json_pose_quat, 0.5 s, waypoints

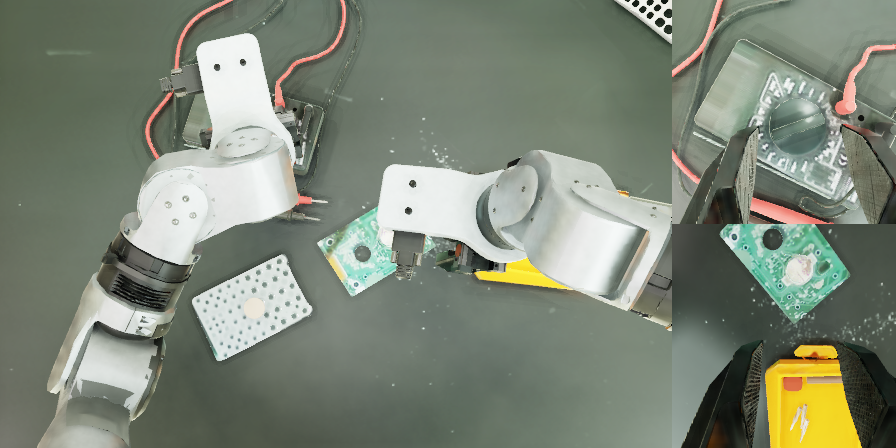R 252 -96 69, 4 27 -96, 99 -16 -1, 40. L 363 76 46, 51 12 -85, 23 -97 0, 45. Camera 148 -11 714, 17 2 -98, 0 -100 -2
{"right": {"position": [0.252, -0.096, 0.069], "rotation": [0.091, -0.755, -0.641, -0.102], "gripper": 0.040}, "left": {"position": [0.363, 0.076, 0.046], "rotation": [0.030, -0.956, -0.109, -0.272], "gripper": 0.045}}

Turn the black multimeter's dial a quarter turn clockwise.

{"right": {"position": [0.252, -0.096, 0.068]}, "left": {"position": [0.365, 0.077, 0.032], "rotation": [0.031, -0.957, -0.109, -0.266]}}
